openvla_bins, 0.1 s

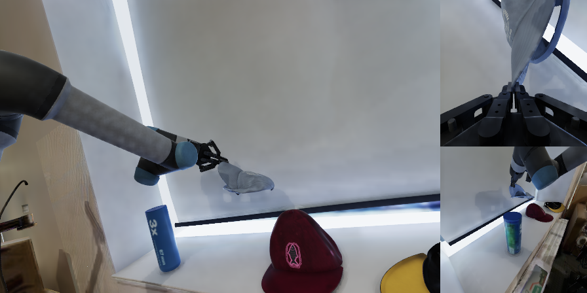R 12 56 838, 90 32 29, -36 92 13, 3. Camera 338, -26 -96 4

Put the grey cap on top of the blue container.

107 130 128 125 116 123 1
